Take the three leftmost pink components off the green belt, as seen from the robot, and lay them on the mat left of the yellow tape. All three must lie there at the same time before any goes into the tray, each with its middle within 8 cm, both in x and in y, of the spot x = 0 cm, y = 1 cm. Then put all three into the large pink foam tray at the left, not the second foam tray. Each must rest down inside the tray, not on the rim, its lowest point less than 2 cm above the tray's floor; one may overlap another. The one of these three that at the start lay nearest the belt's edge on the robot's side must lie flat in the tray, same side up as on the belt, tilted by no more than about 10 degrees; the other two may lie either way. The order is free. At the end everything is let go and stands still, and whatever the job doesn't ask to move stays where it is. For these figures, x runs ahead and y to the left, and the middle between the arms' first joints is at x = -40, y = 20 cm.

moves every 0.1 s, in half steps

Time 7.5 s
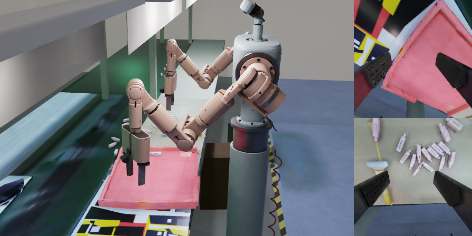C520 R488685803497600503516498599082e536652815 L458686597497600499445500584082e505654613

R492502497500502502500e497500496
R460506486497510505500e487498482 L497496492
R427514472493520509500e477496465 L499496492
R401520458492528513500e470496448 L499498496
R381528447494534515500e462492433 L497498496
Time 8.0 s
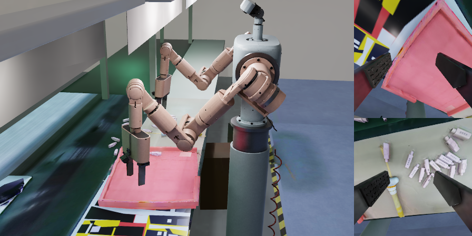C520 R472689798490600500534503594082e533651807 L458686597497600499445500584082e505654613

R370534438496536515500e458488421 L497498494
R367536430496534517500e457482411
R370538424500532516500e460478407
R376538415505528518500e462470403
R388532409507522519500e468468404
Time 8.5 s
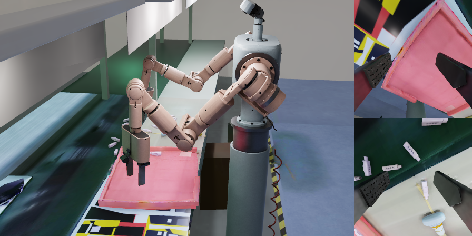C520 R439701780476597507561510578082e523647785 L458686597497600499445500584082e505654613

R403526405507516519500e474464407
R415516405509510519500e479462412
R430508407509504517500e483462422
R445502415506500515500e489466437
R462498433506498513500e495476454
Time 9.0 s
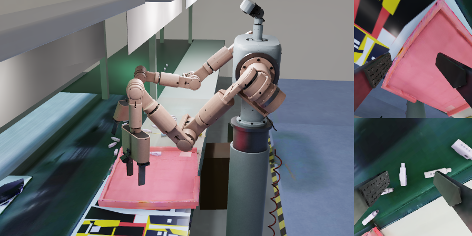C520 R421705759463591515566515574082e519639766 L458686597497600499445500584082e505654613

R478496459503496508500e498486472
R489496481e498492488
R495496495
R496496499
R495496497
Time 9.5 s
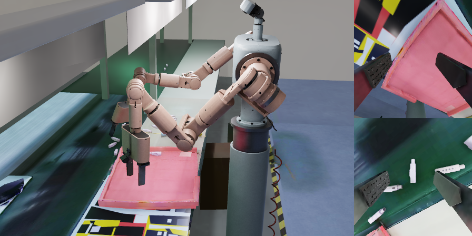C520 R420705755460591515565516575082e519638763 L458686596497600499445500584082e505654613

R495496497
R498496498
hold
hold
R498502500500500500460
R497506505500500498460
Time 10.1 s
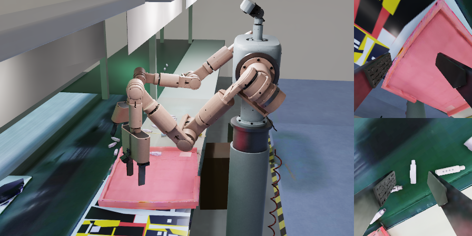C520 R419706755460591515565516575053e518637763 L458686596497600499445500584082e505654613

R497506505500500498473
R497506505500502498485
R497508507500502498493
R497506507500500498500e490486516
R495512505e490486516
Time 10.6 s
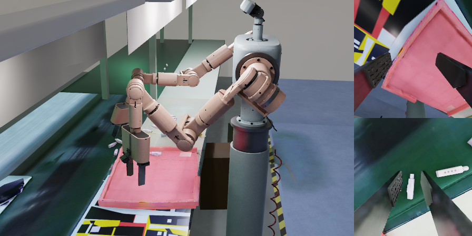C520 R418708756462591515565515575033e517634764 L458686596497600499445500584082e505654613

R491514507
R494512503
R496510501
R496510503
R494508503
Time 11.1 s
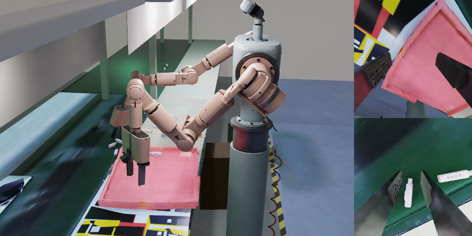C520 R417711757462591516565514575033e515631765 L458686596497600499445500584082e505654613

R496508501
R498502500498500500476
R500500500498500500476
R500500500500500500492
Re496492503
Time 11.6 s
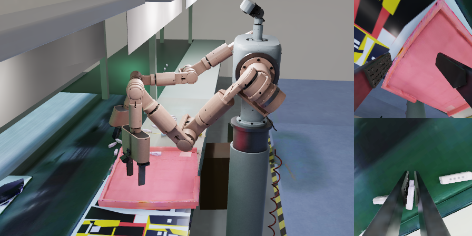C520 R416712757462591515565515575009e515630765 L458686596497600499445500584082e505654613

hold
hold
hold
R500490500
R500476500
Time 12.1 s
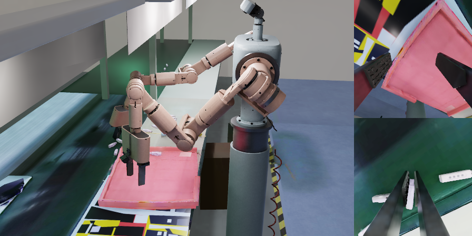C520 R417711757463592515565515575008e515630765 L458686596497600499445500584082e505654613

R500472500
R500472500
R500476500
R498488500
hold
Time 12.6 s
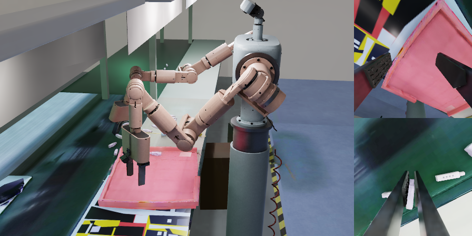C520 R416705757462591515565515574008e515631766 L458686596497600499445500584082e505654613

hold
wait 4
R501510506
R504520514
R505524518
R502522516
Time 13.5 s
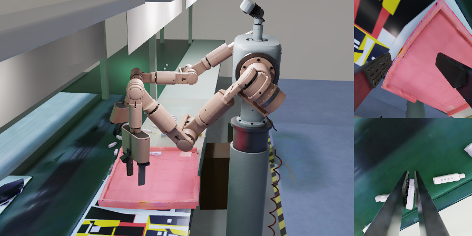C520 R417708759462591515565515574008e515632767 L458686596497600499445500584082e505654613

R501518508
R500514502
R500510500
R500506498
R500504498500500500523
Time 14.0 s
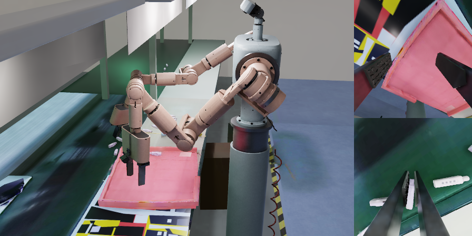C520 R416711760462591515565515575016e515633768 L458686596497600499445500584082e505654613

R502502500500500500523
R500500500500500500507
Re497494507
hold
hold
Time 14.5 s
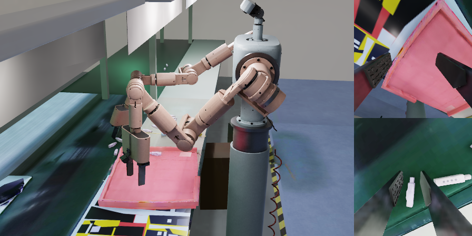C520 R417712760462591515565515575031e515632768 L458686596497600499445500584082e505654613

R505496495498502498500
R512494488497504496500
R512492488
R510492488498502498500
R509496491497504496500
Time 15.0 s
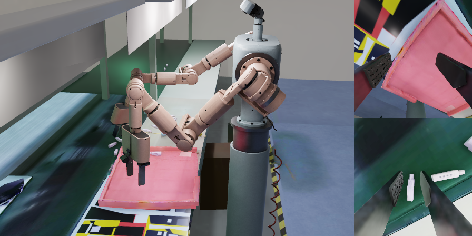C520 R419710759464592514567515573031e515633768 L458686596497600499445500584082e505654613

R507496491
R507494491498502498500
R507494493
R507496493
R507498493498502498500
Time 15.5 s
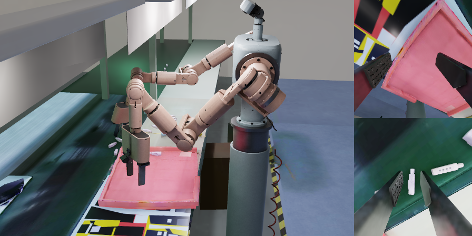C520 R421708757466593514569515571031e515633767 L458686596497600499445500584082e505654613

R505498493e495488509
R503498495e493488509
R504496499500500498500
R504498499
R501496496
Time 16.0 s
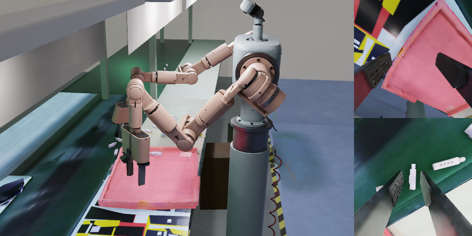C520 R422708755467594513569515571031e515632768 L458686596497600499445500584082e505654613

R504498497500502500500
R504498497
R503500495
R503500495500502498500
R504498497e495488505
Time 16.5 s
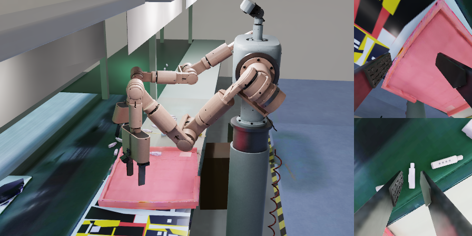C520 R423708755468594513571514569031e515632768 L458686596497600499445500584082e505654613

R503496495
R502496498
R504498497498500498500
R504500497
hold
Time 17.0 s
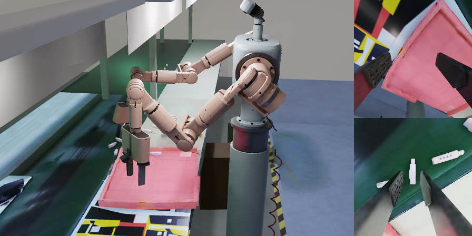C520 R424707753469594512571514569031e515631768 L458686596497600499445500584082e505654613

hold
hold
hold
hold
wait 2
R499502504500502500500
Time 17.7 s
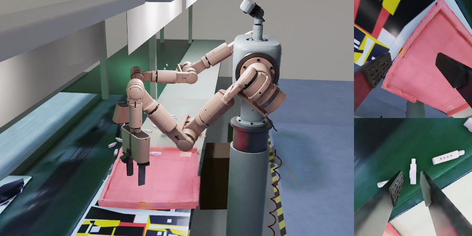C520 R424707753469594512571515569031e515631768 L458686596497600499445500584082e505654613

R495504507
R493512507
R493516505
R496512501
R496510501
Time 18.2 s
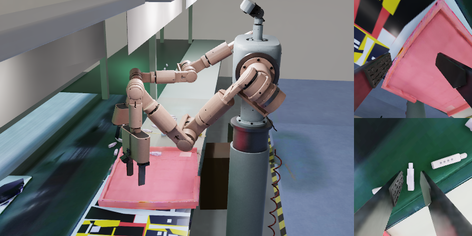C520 R422710755469594513572514568031e514629768 L458686596497600499445500584082e505654613

R496512501
R498510500
R498508500
R498504500500502500478
R500500500500502500478
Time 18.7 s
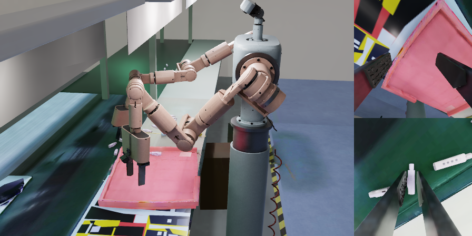C520 R422712756469594513572514568014e513628767 L458686596497600499445500584082e505654613

R500498498500500500492
hold
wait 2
R500488500
R500476500
R500472500
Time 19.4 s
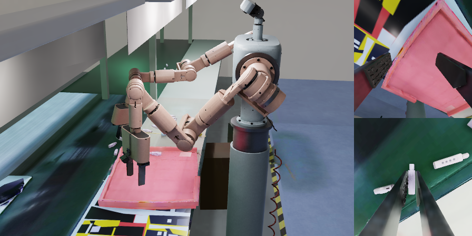C520 R422709755470594512572514568012e513628767 L458686596497600499445500584082e505654613

R500472500
R498476500
R498488500
hold
hold
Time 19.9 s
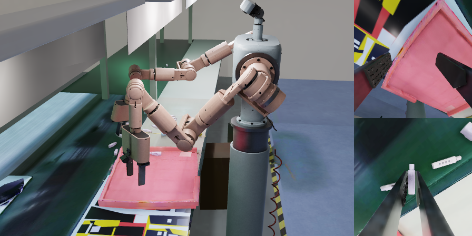C520 R422705754469594512572514568012e513627768 L458686596497600499445500584082e505654613

hold
R502498500e501504504
R504492501500504500500e503508508
R509484505498508502500e504516514
R517476504496510503500e507524523
R526472500498512502500e510526527
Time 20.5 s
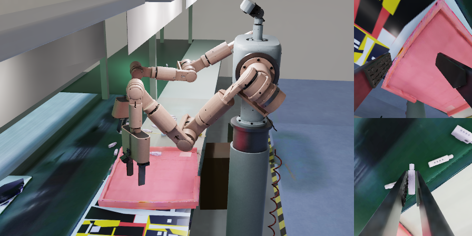C520 R424700755469594513576517563012e514630771 L458686596497600499445500584082e505654613

R540474494498512500500e511528531
R555476490498508500500e513532536
R573482487500506498500e518536542
R591490485501506496500e518534542
R605496485503502493500e520534542
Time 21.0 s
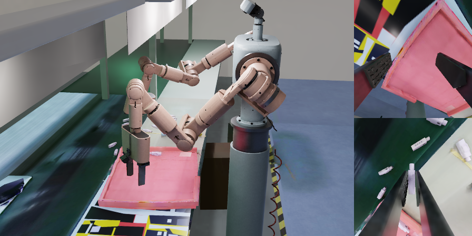C520 R443695751471595514581516556012e518638780 L458686596497600499445500584082e505654613

R618502489505498493500e522532541
R627508498507498491500e524532543
R630512505508496489500e522528539
R625512512511494490500e521524535
R614512518511494492500e521520531
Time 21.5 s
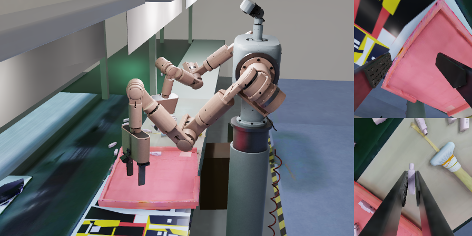C520 R475696751479595521581506558012e523645790 L458686596497600499445500584082e505654613

R596510518509494493500e516516526
R571506516507496493500e513510518
R542504512503498495500e508506511
R517502506e503504506
R504502501
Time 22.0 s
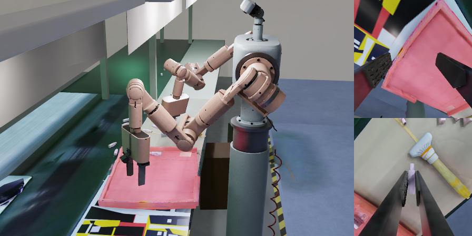C520 R487698754482595524580500560012e526647794 L458686596497600499445500584082e505654613

hold
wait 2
R502512502
R500524500502500500505
R502528500
R502528500
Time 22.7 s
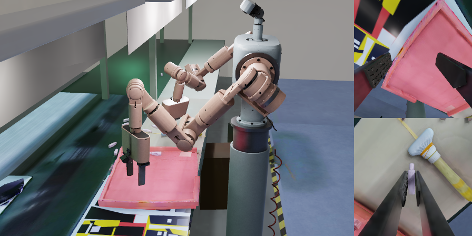C520 R488702754482595525580500560012e527649794 L458686596497600499445500584082e505654613

R502528502
R502526502e504502512
R500522502e502498512
R500516502
R500512500
